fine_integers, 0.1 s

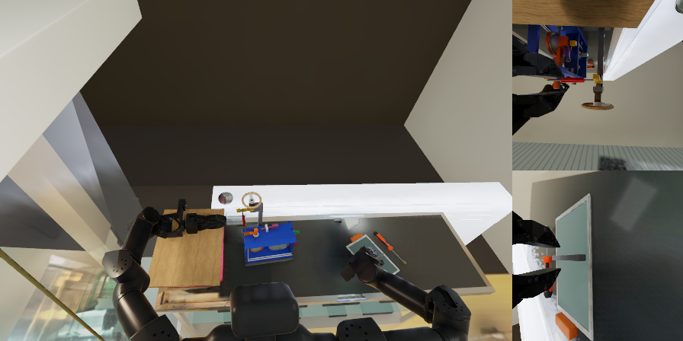R 412 -577 40, 33 -63 -71, 89 46 1, 35. L 520 130 210, 10 -99 -5, 3 -5 100, 23. Camera -85 24 1179, 68 -4 -73, -3 -100 2
41223,-57699,4037,12542,20663,-5132,3519,52007,13012,21014,16167,1037,612,2252

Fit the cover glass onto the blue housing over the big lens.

41512,-58194,3357,12536,20692,-5141,3436,51999,12998,21026,16184,1044,604,2286
